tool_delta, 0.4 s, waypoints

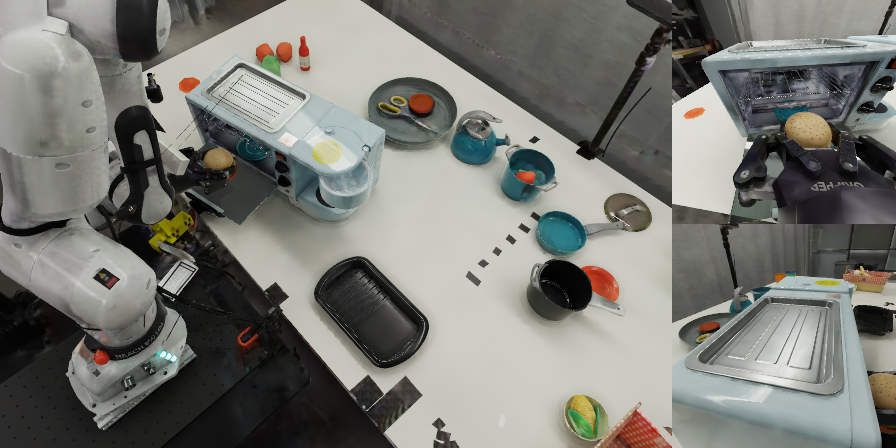R -275 869 704, 62 39 68, 74 1 -68, 71. Camera 971, 0 86 52, 100 0 0

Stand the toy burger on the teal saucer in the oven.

R494492496507500495460
